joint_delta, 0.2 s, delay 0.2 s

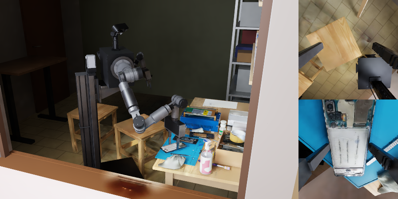R joints 99 -40 -82 -106 54 116 -4, 310 -517 26, -1 1 -100, 20 -98 -1, 73. L joints -109 -85 106 -133 -10 134 -21, 469 392 124, 26 -2 -97, -3 -100 1, 92. Torso joints 651. Base. Head -45 48. Camera -351 -1934 899, 31 89 -34, 94 -33 0

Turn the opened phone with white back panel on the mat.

R516519462465531501381489 E500500
